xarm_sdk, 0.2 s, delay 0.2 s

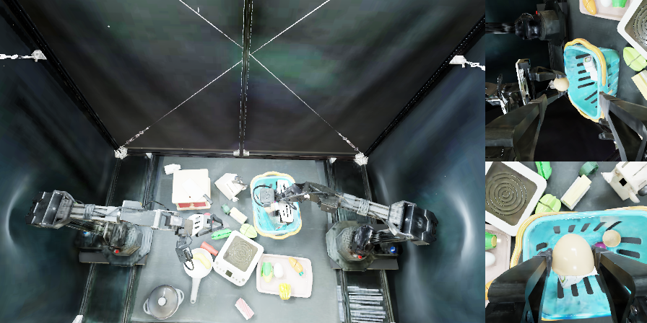R 99 -113 217, -1 47 -88, 100 6 3, 38. L 1 62 310, 0 -83 -55, 1 55 -83, 57. Camera -220 9 1256, 44 -1 -90, 2 -100 2
right.set_servo_cartesian([99.0, -113.3, 217.5, 178.3, -27.9, 94.3])
right.set_gripper_position(531)
left.set_servo_cartesian([1.0, 62.0, 310.0, -123.5, 0.5, 179.8])
left.set_gripper_position(798)

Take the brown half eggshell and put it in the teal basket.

right.set_servo_cartesian([142.6, -144.0, 152.4, 179.7, -12.4, 96.0])
right.set_gripper_position(375)
left.set_servo_cartesian([-0.2, 67.8, 303.5, -125.1, 0.3, 179.5])
left.set_gripper_position(824)
